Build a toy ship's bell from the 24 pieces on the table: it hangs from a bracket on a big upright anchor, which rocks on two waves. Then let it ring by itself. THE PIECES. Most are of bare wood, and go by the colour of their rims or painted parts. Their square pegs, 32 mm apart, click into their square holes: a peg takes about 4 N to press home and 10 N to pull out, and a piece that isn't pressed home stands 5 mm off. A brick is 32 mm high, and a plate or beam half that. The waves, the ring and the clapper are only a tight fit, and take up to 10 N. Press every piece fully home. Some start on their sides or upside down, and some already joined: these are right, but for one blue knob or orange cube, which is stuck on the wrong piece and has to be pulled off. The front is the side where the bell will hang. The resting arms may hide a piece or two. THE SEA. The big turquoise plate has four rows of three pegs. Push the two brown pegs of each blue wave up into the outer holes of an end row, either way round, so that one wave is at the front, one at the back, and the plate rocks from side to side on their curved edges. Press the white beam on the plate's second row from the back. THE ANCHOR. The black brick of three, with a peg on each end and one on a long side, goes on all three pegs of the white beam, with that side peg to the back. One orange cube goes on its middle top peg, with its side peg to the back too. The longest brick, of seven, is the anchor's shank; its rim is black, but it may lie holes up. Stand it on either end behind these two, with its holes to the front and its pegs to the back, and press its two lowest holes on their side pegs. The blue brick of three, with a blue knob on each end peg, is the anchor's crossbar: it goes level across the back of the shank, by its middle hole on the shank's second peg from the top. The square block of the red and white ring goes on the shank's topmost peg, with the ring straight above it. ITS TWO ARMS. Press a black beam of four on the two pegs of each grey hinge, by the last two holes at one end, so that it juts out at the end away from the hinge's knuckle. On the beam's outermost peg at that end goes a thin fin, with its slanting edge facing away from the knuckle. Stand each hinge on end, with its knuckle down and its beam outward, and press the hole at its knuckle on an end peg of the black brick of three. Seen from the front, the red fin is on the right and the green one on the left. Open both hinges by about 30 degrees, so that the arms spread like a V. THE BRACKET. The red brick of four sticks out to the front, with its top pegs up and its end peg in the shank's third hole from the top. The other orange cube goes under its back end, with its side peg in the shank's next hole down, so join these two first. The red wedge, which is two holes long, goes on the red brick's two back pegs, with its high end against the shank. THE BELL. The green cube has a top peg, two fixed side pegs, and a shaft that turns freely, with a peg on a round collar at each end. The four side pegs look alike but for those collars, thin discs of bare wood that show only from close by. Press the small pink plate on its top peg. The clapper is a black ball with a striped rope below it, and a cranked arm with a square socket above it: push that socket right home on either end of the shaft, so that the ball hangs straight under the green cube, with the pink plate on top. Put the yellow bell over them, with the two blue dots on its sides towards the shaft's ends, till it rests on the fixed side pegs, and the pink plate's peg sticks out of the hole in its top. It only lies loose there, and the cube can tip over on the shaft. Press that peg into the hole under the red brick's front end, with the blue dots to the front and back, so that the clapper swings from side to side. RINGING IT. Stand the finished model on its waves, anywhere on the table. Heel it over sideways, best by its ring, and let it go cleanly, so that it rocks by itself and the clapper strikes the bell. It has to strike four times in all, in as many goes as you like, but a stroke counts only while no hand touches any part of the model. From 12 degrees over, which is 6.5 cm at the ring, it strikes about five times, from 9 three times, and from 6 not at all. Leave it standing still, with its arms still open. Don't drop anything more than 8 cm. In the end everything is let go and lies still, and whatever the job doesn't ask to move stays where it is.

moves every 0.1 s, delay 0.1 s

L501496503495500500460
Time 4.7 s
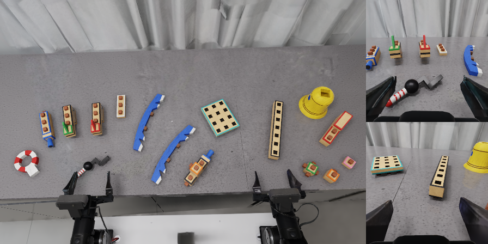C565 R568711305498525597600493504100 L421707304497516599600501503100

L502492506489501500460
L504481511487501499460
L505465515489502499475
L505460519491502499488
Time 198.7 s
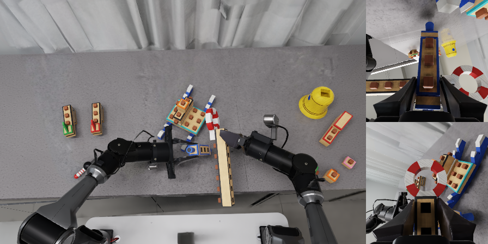C565 R525681327420527554545587523031 L507690317592535516493474596032

L510478490495504491490
L508479491496504491490
L507479491496504491490
L507480490496504491490
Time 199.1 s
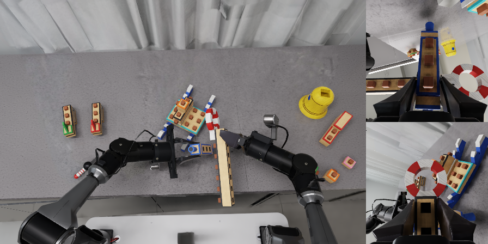C565 R525681327420527554545587523031 L508690317593534516492475596032

L507480489496504491490
L506482490496504492490
L505487490497504494490
L503492493498503496490
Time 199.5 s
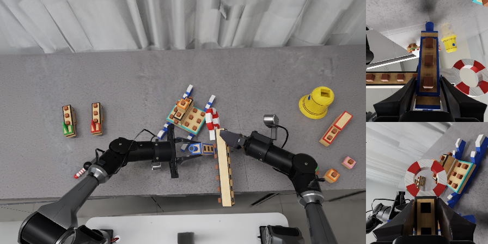C565 R525681327420527554545587523031 L510687316594530514492477597032

L501496495
L500498498
hold
hold
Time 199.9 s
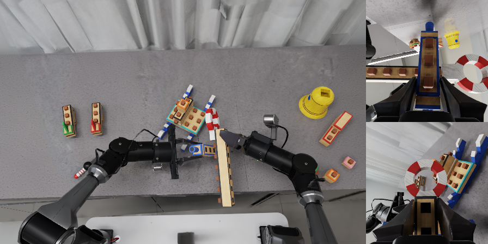C565 R524681327420527553544587523031 L510685315595527512494478597032

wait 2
L501498503500501500490
L503496506500502500490
L504496507
L504498506
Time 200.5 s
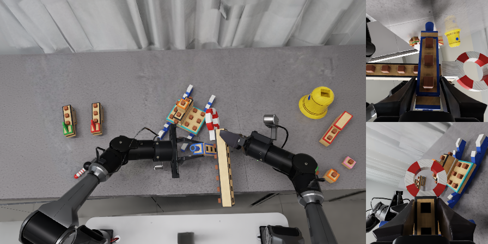C565 R524681327420527553544587523031 L511683315596526511495479598032

L502501503
L500503502
L499503502
L499504502
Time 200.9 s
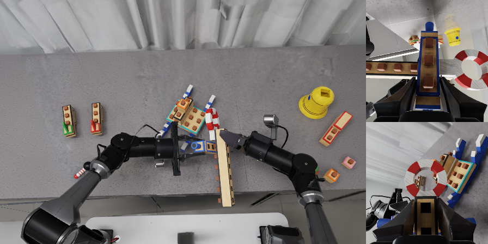C565 R524681327420527553544587523031 L512682316596526510495479598032

L500503503
L501502505
L501501504
L500501503
L499502502
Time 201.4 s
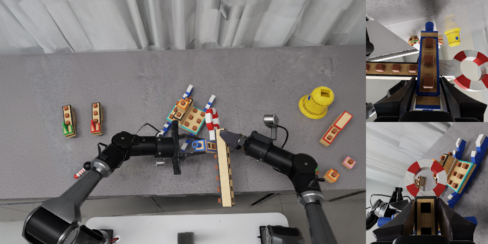C565 R524681327420527553544587523031 L512682317596526510495479598032

L499502502
L500502501
L500501501
L501500501
L502500501
L503499501
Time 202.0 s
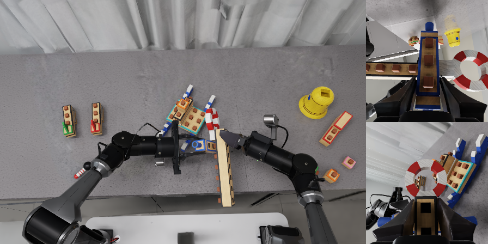C565 R524681327420527553544587523031 L512682317596527510496479598032

L504499501
L504499501
L503499500
L502499500
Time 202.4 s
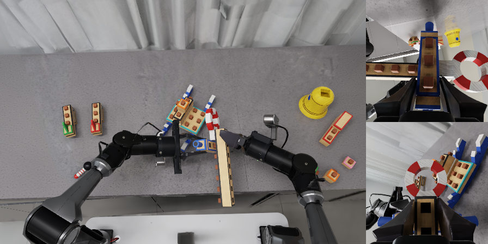C565 R524681327420527553544587523031 L513682317596527510496479598031

hold
hold
R498502498499499500490 L504493497500501498490
R496503495499498499490 L507488493500502497490
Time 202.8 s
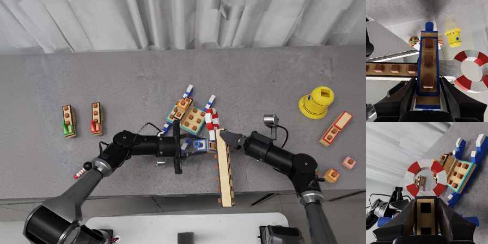C565 R524681327420527553544587523031 L513682317596527510496479598031

R493506492498496499490 L510480489500503494490
R492509490498494498490 L513473485499504492490
R492509490498494498490 L513471483499505491490
R491510489498494498490 L513468482499506490490
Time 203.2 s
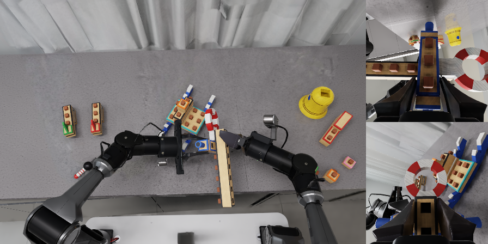C565 R524681326419527553544587523031 L515682317596527510496479598031

R491510489498494498490 L512469482499506490490
R491510489498494498490 L512470482499506491490
R491509489498494498490 L511471482499506491490
R491509489498494498490 L510470482499506491490
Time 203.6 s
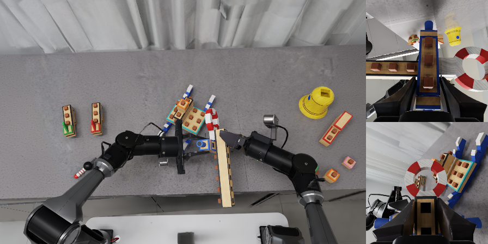C565 R524681327420527553544587522031 L515681317596526510496479598031

R493507492499495499490 L508477486500505493490
R495505494500496499490 L506483489501504495490
R496504495500497499490 L505487491501503496490
R496504495500497499490 L505486491501503496490
R497503496 L504489493501503497490
R498502497500498499490 L502492495501502498490
R498501498501499499490 L501494496
R499501499 L501496498501501499490
R500500500501500499490 L500498499501501500490
R500499500 L499500500501501501490
R500499500 L498501501
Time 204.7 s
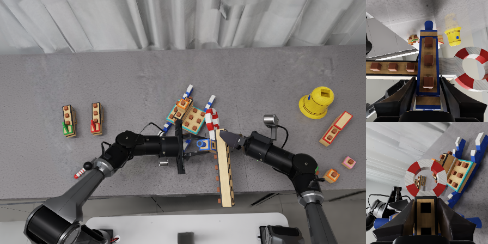C565 R524681327420527553544587522031 L515681317596527510495480598031

hold
hold
hold
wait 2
R500499500501500500519
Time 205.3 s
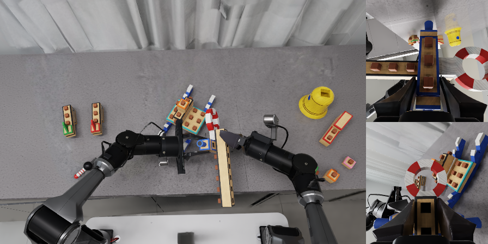C565 R524682327420527553544587522031 L515681317596527510496479598031

R500499500501500500519
R500499500501500500516
L500497499
L500496500
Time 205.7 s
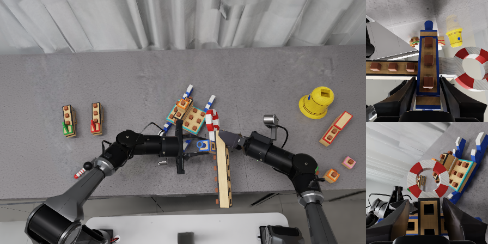C565 R524681326420527553544587522049 L515683317596528509498478598031

L500496500
L500496500
R511497493 L500497500
R522493486 L500497500
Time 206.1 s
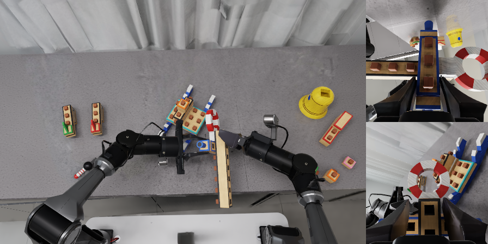C565 R525681327420526553544587523049 L515683317596528508498478598031

R526493481499503498500 L500497500
R525496479497504497500 L500497500
R518500484497505496500 L500498500
R513502489498505497500 L500498500
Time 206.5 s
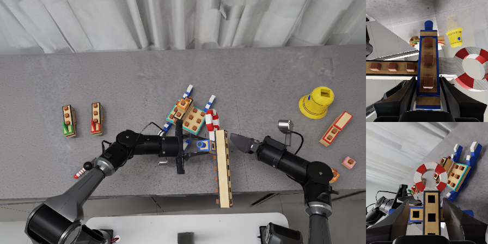C565 R533677322422527557547585524049 L515682317596528509497479598031

R506504493497503499500 L497494500507500501490
R503505497497502500500 L494490500514500502490
R502507499496501501500 L491487501520500503490
R502507500496501501500 L489488503522500504490
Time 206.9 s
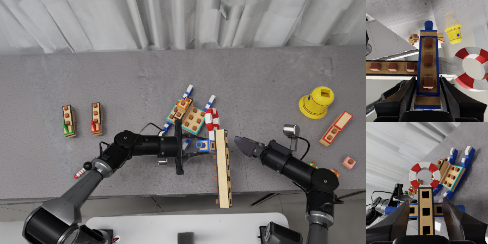C565 R535675319425528560550583524049 L514679316596527510498472596031

R499507500500498498500 L489490505523500505490
R495506499505494495500 L489491506523499506490
R490505498510490492500 L489490507524499506490
R486505498512487490500 L488489509524498505490
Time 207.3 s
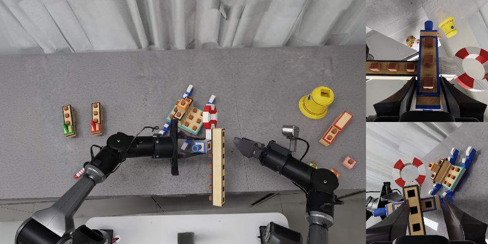C565 R534676319425529559553580529049 L511674315595527514501452588031

R484503498514486490500 L488488510525498505490
R484502499514486490500 L488489511525498505490
R485501500515486490500 L488490512525497506490
R485500500515486490500 L487489513525497506490
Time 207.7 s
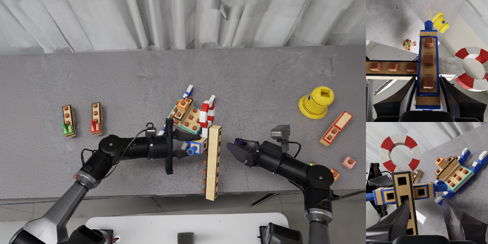C565 R529676317420529552556566550049 L508669314595526518505433574031

R485500500515486490500 L487489514525496506490
R484501500514486490500 L487489514525496505490
R484502500514486489500 L487488515525496505490
R485503500514486489500 L487489516525496505490
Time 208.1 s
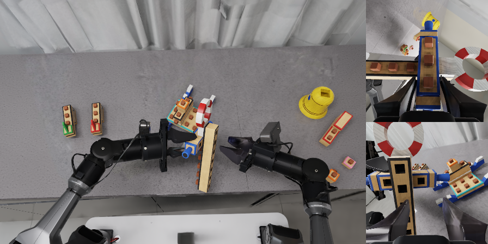C565 R524675316415529544553549570049 L504664314594525522508418557031

R486504501515487489500 L487490516525496506490
R486503501515487489500 L487490516525496506490
R486504502515488488500 L487489516525496506490
R486504504515488488500 L487489515525496506490
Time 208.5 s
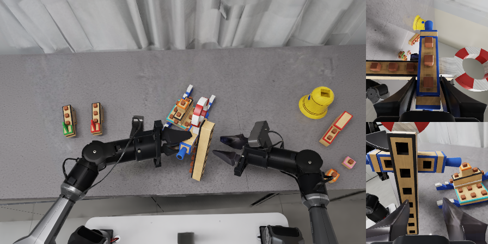C565 R519675314412532534544530585049 L501660314594522527511407536031

R491504505510493492500 L491493515519496505490
R493506509506498495500 L493495515515495504490
R494507511503501497500 L494497516511495503490
R493507512502501497500 L494498516510495503490
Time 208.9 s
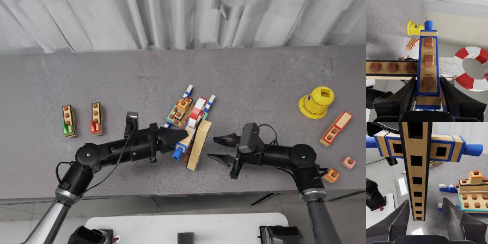C565 R515676313411535528535516592049 L499657314593520530514403520031

R494506512502501497500 L495499516509496503490
R494506511502502498500 L495498516509496503490
R494506511502502498500 L495498516509495502490
R494506511502502498500 L495497515509495502490
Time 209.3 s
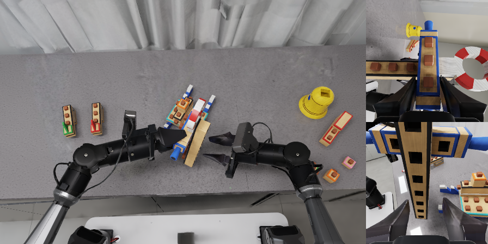C565 R512677314411536526533513593049 L497656314593519530516402513031

R496505510501502498500 L496498515508495502490
R499503510501503499500 L497500516505495502490
R501502509500503499500 L497502517504495501490
R502502509500503499500 L498502517503495501490
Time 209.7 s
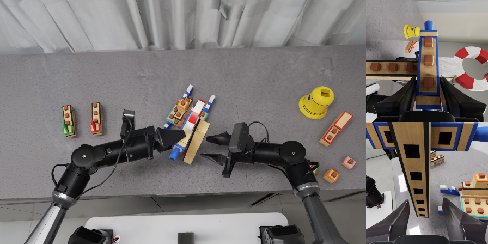C565 R510678314411537526532512594049 L497655313593518531516402509031

R502502509500504499500 L498502517503495501490
R502502508500503499500 L498503517502495502490
R501502507 L498503516502495502490
R501502504 L499502513501496501490
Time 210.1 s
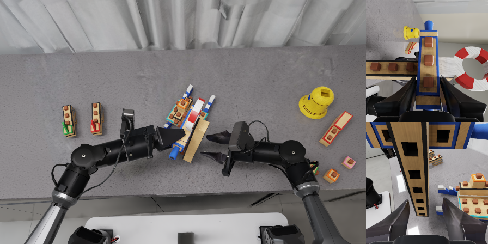C565 R511678316411537527534511594049 L497654314593518532516402507032

R500501502 L499503508501497501490
L499502504
hold
hold
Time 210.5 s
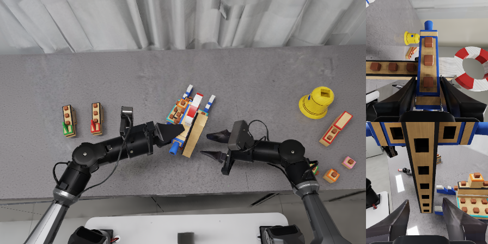C565 R511678317412538528534511593049 L496655317592518536516402507032

hold
R493502502499501500500
R486504504499502499500
R488504505
R489504505
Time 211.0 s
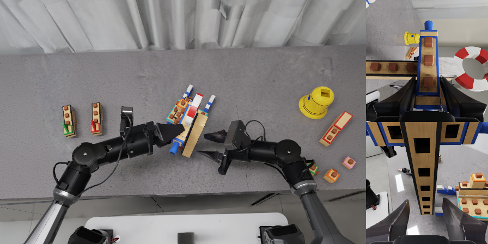C565 R508679317412539528535511593049 L496655317592518536517402507032

R491504505
R490503505
R491501505
R494499503
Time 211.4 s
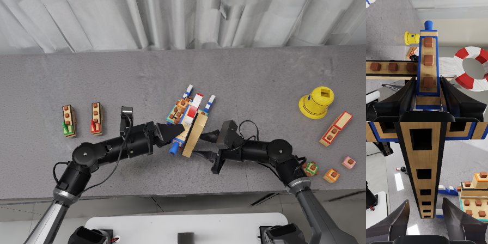C565 R504682318413540528536512593049 L496655317592518536517402507032

R494498503
R494498503
R493499503
R495498502
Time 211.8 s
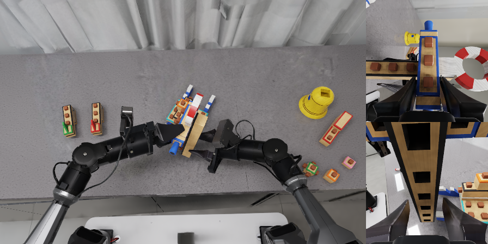C565 R502683319413540529536513592049 L496655317592518536517402507031

R496497501
R498496501
R499496500
R500496500
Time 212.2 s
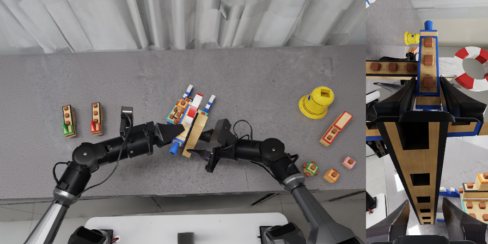C565 R501684319413540529537513592049 L496655317592518536517402507031

R500495499
R500496499502500501460
R500496499501500501460
R500497499501500501465
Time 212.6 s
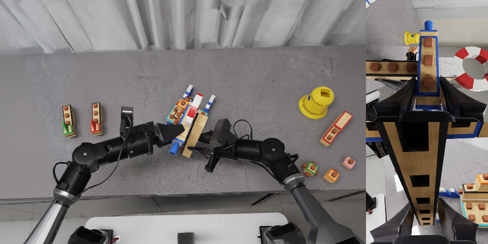C565 R501683319413540529536513592033 L496655317592518536517402507031

R501498500501500500469
R501498500501500500469
R501498500501500500469
R501498500
R501498500
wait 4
L500501500500500500519
L500501500500500500519
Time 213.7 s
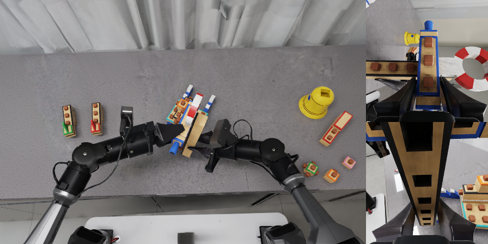C565 R501683319413539529536512593031 L496655317592518536517402507032

L500501500500500500516
hold
R498500498
R498500499
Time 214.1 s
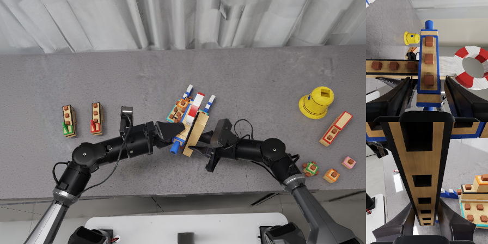C565 R501683320413539530537511592031 L496655317592518536517402507049

R498500499
R498500499 L488499496
L476497491
L468496487
L467497484
L473502488499501502500
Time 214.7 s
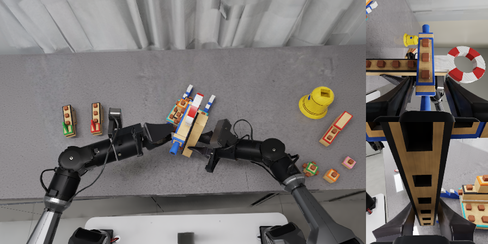C565 R501683319413539529536511593031 L488652315591516537516401505049

L479506492500501503500
R508497498502503501490 L488515501504499507500
R516493495504506501490 L494522508508498510500
R522491494505508501490 L498527515511496514500
